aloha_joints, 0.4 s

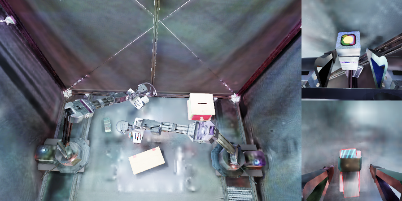R joints -15 41 -21 4 51 -14, 136 106 25, 3 32 -95, 100 -5 1, 60. L joints 46 29 9 -13 23 19, 372 76 23, 29 -42 -86, 81 59 -2, 60. Camera -226 22 1221, 45 -1 -89, 2 -100 2
[0.800, 0.498, 0.154, -0.230, 0.396, 0.335, 0.95, -0.260, 0.710, -0.360, 0.070, 0.883, -0.251, 0.96]

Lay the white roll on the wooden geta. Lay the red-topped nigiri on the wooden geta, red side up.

[0.788, 0.496, 0.160, -0.226, 0.390, 0.335, 0.54, -0.257, 0.707, -0.344, 0.079, 0.879, -0.253, 0.54]
